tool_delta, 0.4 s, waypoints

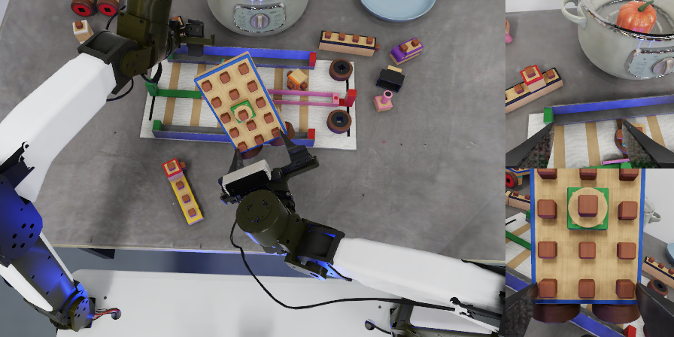R 8 624 278, -17 29 94, 91 -33 26, 77. L -142 611 504, 14 68 72, 99 -4 -15, 53. Camera 795, -1 94 35, 100 1 0

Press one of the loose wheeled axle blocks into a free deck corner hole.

R495489496491493502459 L531503439504503486535
